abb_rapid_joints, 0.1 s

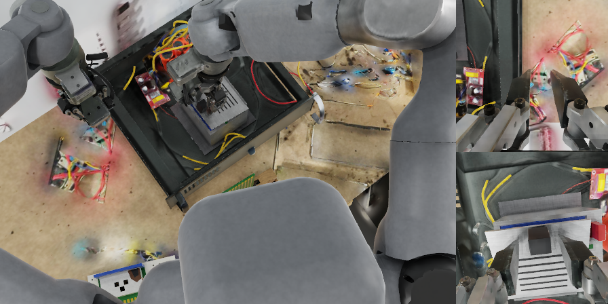R joints -129 -78 75 87 56 -21 -45, 452 12 147, -6 12 -99, 90 44 0, 42. L joints 119 48 -75 -97 -22 -29 68, 426 225 226, -16 -8 -98, -43 90 0, 20. Camera 4 45 1293, 28 -5 -96, -19 -98 0
T_ROB_R: MoveAbsJ [-129.1,-78.3,74.8,87.3,55.6,-20.5,-45.1], vmax, fine, tool0;
T_ROB_R: g_MoveTo 41.9;
T_ROB_L: MoveAbsJ [119.0,47.8,-74.8,-96.9,-21.5,-28.8,67.7], vmax, fine, tool0;
T_ROB_L: g_MoveTo 19.8;

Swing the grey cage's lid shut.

T_ROB_R: MoveAbsJ [-131.3,-78.7,76.7,86.9,53.3,-23.6,-45.3], vmax, fine, tool0;
T_ROB_R: g_MoveTo 42.4;
T_ROB_L: g_MoveTo 19.9;
